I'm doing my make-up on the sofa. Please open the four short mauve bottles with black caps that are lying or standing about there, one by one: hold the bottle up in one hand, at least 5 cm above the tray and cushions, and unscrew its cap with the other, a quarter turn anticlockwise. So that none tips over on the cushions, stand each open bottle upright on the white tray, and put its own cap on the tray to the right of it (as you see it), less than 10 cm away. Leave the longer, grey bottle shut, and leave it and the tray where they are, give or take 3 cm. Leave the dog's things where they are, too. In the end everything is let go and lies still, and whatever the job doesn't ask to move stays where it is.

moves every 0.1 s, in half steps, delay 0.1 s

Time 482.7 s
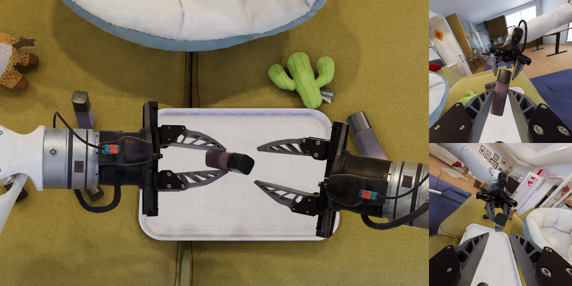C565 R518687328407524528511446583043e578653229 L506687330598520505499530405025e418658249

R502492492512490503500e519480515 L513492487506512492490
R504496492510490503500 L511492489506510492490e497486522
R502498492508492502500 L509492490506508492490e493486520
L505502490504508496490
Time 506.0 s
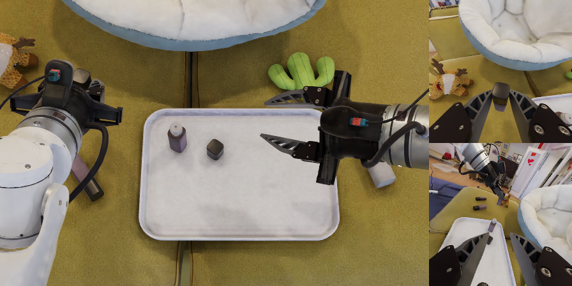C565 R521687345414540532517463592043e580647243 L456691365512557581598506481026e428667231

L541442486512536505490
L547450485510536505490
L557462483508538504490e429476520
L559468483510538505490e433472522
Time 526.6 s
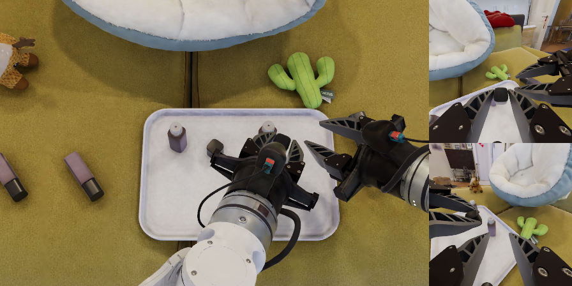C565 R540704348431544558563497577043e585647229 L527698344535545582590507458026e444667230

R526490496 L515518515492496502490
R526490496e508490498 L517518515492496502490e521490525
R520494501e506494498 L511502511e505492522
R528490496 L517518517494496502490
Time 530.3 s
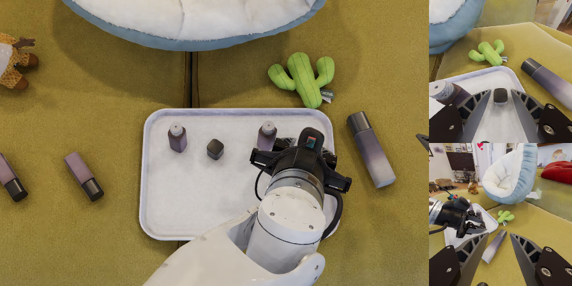C565 R577690344431544558563497578043e593636234 L539721353524564573594502467037e460652252

L491464477
L492456471500502500500
L488460469500504500500e454522493
Re508488498 L484464473506518504500e434520504
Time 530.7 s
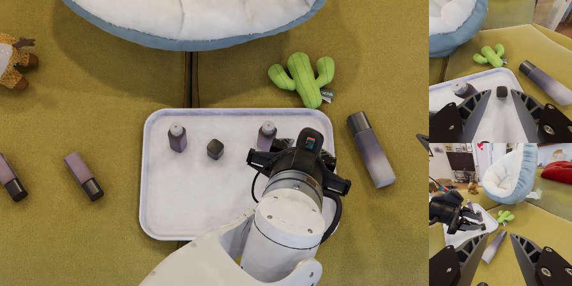C565 R577690344431544558563497578043e593636234 L537715349524564573594502466037e455655250

Re508488498 L481468477509532511500
R502504498 L473472482511534515506
L469472484511534515506
L465478484509536513500
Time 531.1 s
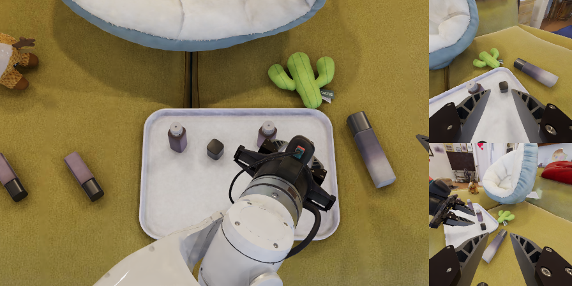C565 R577690344431544558563497578043e593635234 L533709343536563569583512446042e438657253

L461480488511536513500
L458484492511534515500
L458490492511534515500
L456492493511536515500
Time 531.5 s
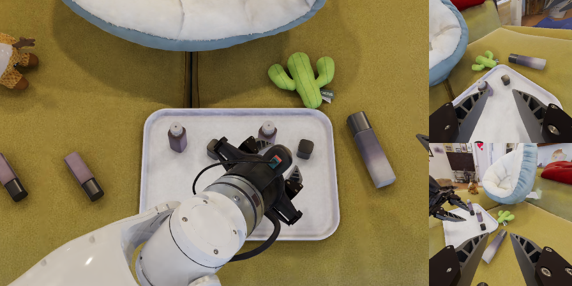C565 R577690344431544558563497577043e593634234 L526706340547562562565523428043e421653257

L454496493511536515500
L454494495511534515500
L454496495511534517500
L454496495511534517500
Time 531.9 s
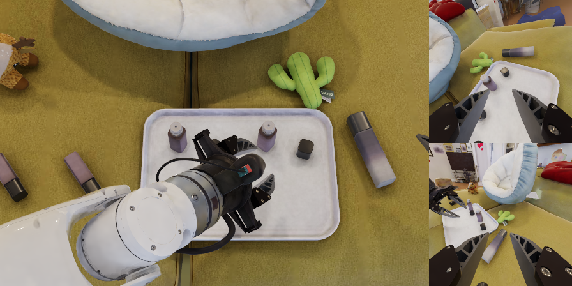C565 R577690344431544558563497577043e594634234 L517706338556564553542533416043e407643262

L454498495511534515500
L454498495509534515500
Re506490500 L452500495509534515500
Re506488500 L454496497511534515500e466462504
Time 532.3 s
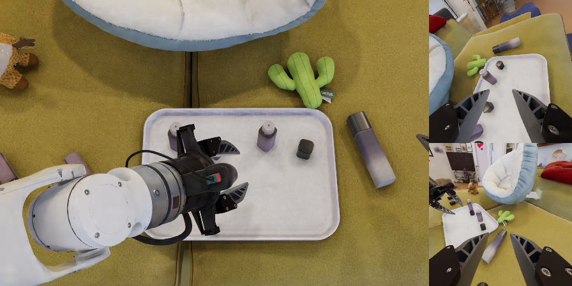C565 R577690344431543558563497577043e594634234 L510706336563566542516542411043e398634265

L450500497511534517500e472466500
L454500497509534515500
L452500497509534515500
L450500499509528521500
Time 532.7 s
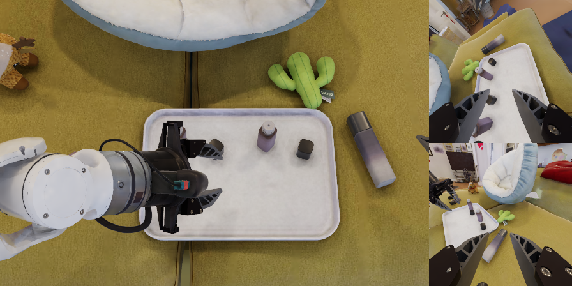C565 R577691344431544558563497578043e594633233 L502706334565569532492548412043e394627266

L452500499509522525500
L458496496510516529500
L458498494510512535500
L461496490510512537500
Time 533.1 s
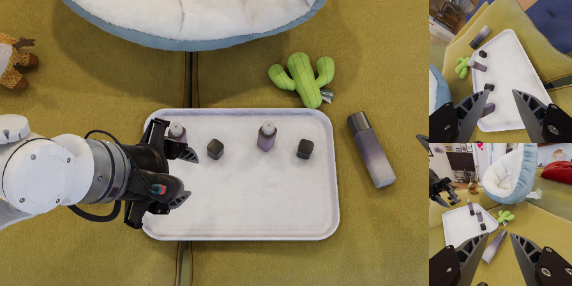C565 R577690344431544558563497578043e594633234 L491707332552581527468548418043e392619268

L462494492510512535500
L462494492510512535500e507474514
L460496492510512537500
L465496490510512535500
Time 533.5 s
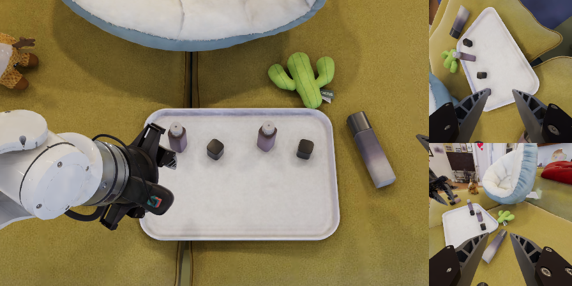C565 R577690344431544558563497578043e594633234 L483706331534589529452544424043e393614271

L465496490510512535500
L462498492510512537500
L462498492510512537500
L460496492510512537500
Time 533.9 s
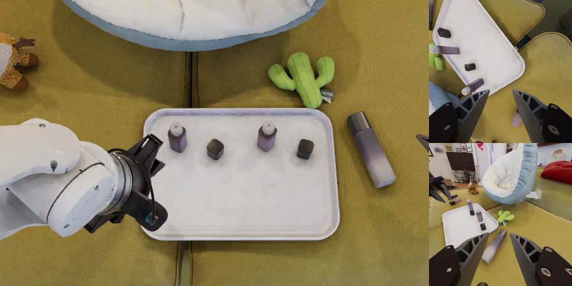C565 R577690344431544558563497578043e594633234 L474706329510593534435532431043e398607275

L460496492510512537500
L464496492508512533500
L470498492506510528500e527486514
Re506490500 L474498494507506522500e523492511
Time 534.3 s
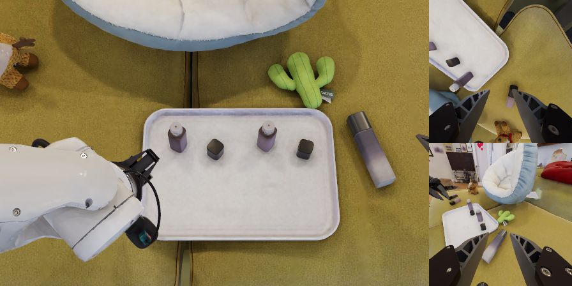C565 R577690344431544558563497578043e594633234 L467706328493592539425521437043e403602279

Re506490500 L490500495503504512500
L490500495502504508500
L488500499502504508500
L484500497501502510500
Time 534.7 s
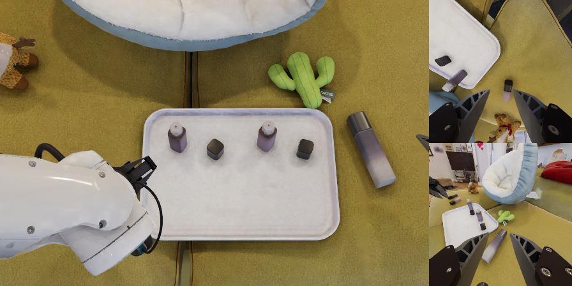C565 R577690344431544558563497578043e595632234 L463706327486590541422515440043e406601280

L486500497503502510500
L486498497504504508500
L488500495502504506500
L494500500
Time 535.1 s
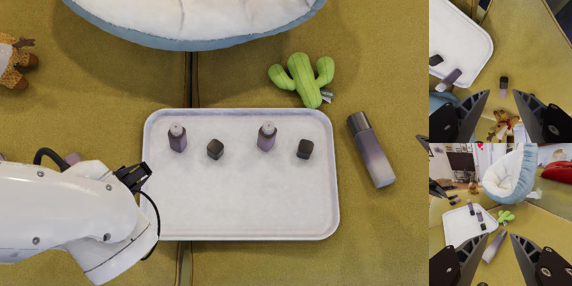C565 R576691344431544558563497578043e595632234 L460706326481588543420511441043e408600281

hold
hold
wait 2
L493522510
L485546519496502498500
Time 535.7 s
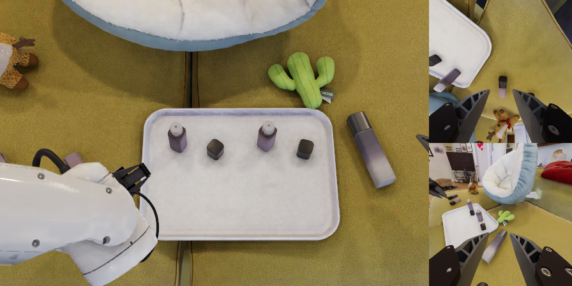C565 R577690344431544558563497578043e595632234 L460707328481588544419511442043e408601281

L479562519
L477562521
L485548513
L492536508
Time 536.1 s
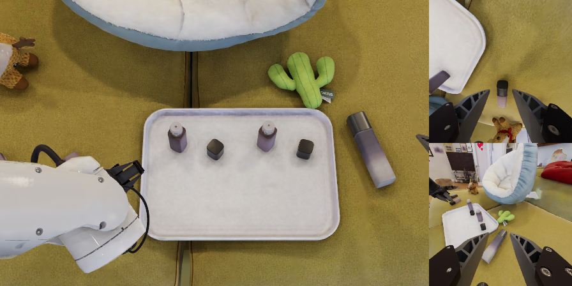C565 R577690344431544558563497578043e595632234 L456717332481589542419511442043e408605280

L498518504500500500468
L500508500500500500468
L502504498500500500480
L502502498500500500486
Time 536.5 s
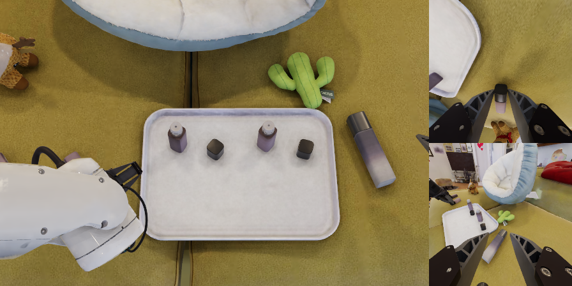C565 R577690344431544558563497578043e595632233 L456719333481589542419510442026e408607280

L502502498500500500486
L502502498500500500486
R470502492502498502500 L502478498
R443504485504496502500 L502456498
R449508481 L502456504500500498490
R449506479504496506500 L514450507495496490490e475482490
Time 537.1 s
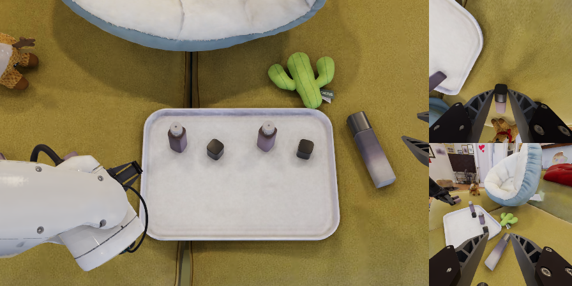C565 R570691343430542558562496578043e596632230 L456715332481589542419510442026e407605280

R439502480509494511500 L522440501487494483490
R441508479508494508500 L524442507491494483490
R443508479508494508500 L534448508491492481490
R435502480510492509500 L548454503485492477490
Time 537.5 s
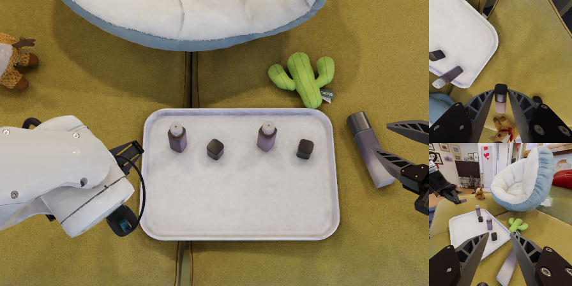C565 R558691339425534557559494580043e595634226 L462706331491594532423513438026e403602279

R443506481508494508500 L543458511491492481490
R443506481508494508500 L546464509491492481490
R435506480509492511500 L558466501485492479490
R441506483508494508500 L552470505487494481490
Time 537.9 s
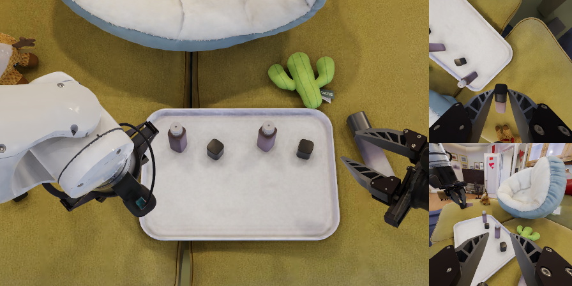C565 R546691336421525556556492583043e593638223 L472698331503597523428518433026e403601279

R441508481506494508500 L552472505487492481490
R435506478510492509500 L558472499485492479490
R441508479508492508500 L552474503489494481490e510520503
R441510479506494508500 L546476503487492481490e508524502
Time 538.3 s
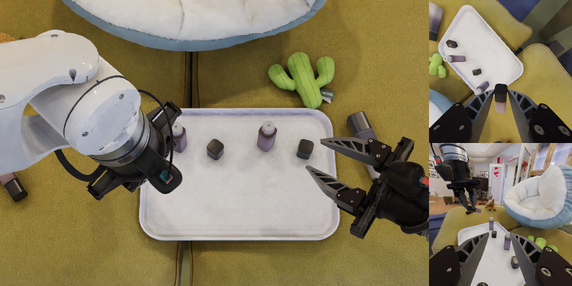C565 R534692332417517553552491585043e589643222 L483693331515598515434521428026e405603280

R433506480510492509500 L552478497483490477490
R443508481508492508500e472532494 L542480500487494481490
R451504485507492510500e468534500 L538482502485494479490
R454500491511494511500 L538480500483492477490
